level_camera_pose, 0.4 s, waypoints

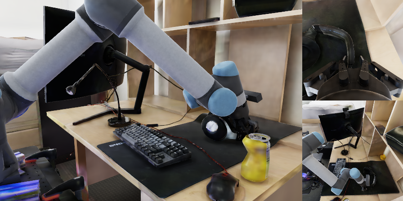R 356 309 811, 40 90 19, 42 1 -91, 44. Camera 344, 0 20 98, 100 1 0
R589577453540590519542501409044

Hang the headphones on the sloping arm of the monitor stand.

R590578454540590519542501409044
